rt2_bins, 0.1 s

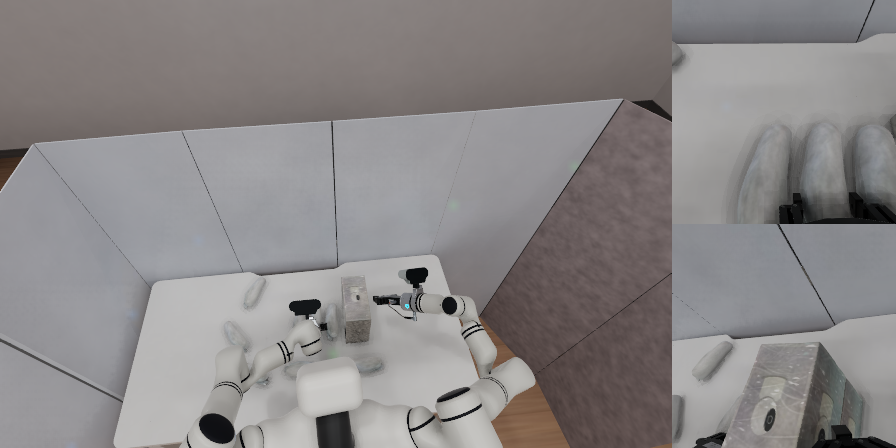R 450 -169 165, 47 56 -68, 31 -83 -47, 0. L 428 50 41, 49 -1 -87, -2 -100 0, 49. Camera -115 -5 1291, 63 -4 -78, -9 -100 -2

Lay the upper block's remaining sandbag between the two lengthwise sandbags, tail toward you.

0 128 128 128 128 128 128 255 128 124 137 135 131 107 113
